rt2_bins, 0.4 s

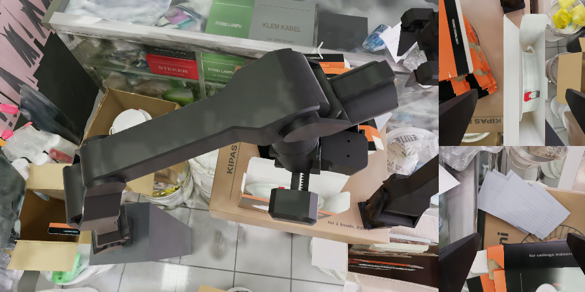R 315 -394 154, -2 0 -100, -99 11 2, 86. L 58 -80 246, -10 -32 -94, -96 27 2, 85. Camera -53 57 684, 36 -1 -93, -7 -100 -2

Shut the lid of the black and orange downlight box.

0 128 128 128 128 128 128 0 129 129 109 128 128 128 1
